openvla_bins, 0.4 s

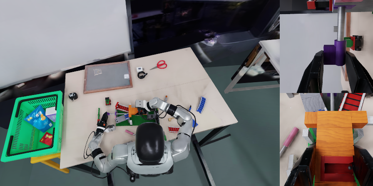R -22 120 1077, -72 37 59, -2 -86 51, 44. L -225 142 1103, 24 -84 49, 2 50 86, 27. Camera 1095, -2 -51 -86

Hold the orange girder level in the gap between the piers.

128 130 131 128 128 128 0 128 128 128 128 128 128 0
